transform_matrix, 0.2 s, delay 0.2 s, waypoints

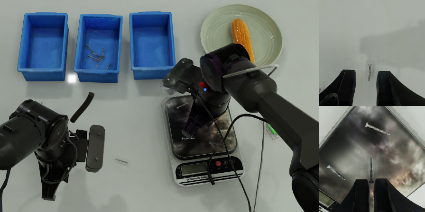R 331 -137 73, 0 0 -100, 78 -62 0, 4. L 243 147 40, 0 0 -100, -99 10 0, 20. Camera -1 -2 856, 42 -5 -91, -3 -100 4
right matrix: 0.625 0.781 0.004 0.331 0.781 -0.625 0.005 -0.137 0.006 0.000 -1.000 0.073; gripper: 0.004
left matrix: -0.104 -0.995 0.003 0.243 -0.995 0.104 0.001 0.147 -0.002 -0.002 -1.000 0.040; gripper: 0.020

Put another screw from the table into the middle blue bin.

right matrix: 0.513 0.831 0.216 0.379 0.826 -0.546 0.140 -0.058 0.234 0.106 -0.966 0.119; gripper: 0.000
left matrix: -0.106 -0.994 -0.005 0.240 -0.994 0.106 0.006 0.145 -0.005 0.006 -1.000 0.010
